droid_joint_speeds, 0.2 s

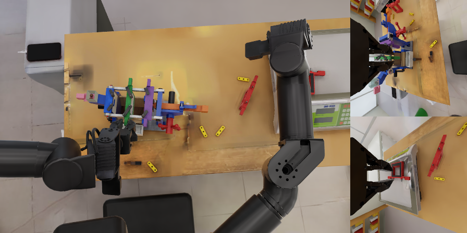R joints -107 -51 103 -48 21 2 94, 541 -612 186, -6 -50 -87, 99 -12 0, 30. L joints -132 21 -109 -125 -2 7 -70, 389 -43 194, 49 -6 -87, 13 99 0, 20. Camera 206 -187 1113, 21 -1 -98, -6 -100 0

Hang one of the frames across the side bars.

[0.06, 0.03, 0.00, 0.12, -0.01, -0.05, -0.08, 0.70, 0.00, 0.00, 0.00, 0.00, 0.00, 0.00, 0.00, 0.80]
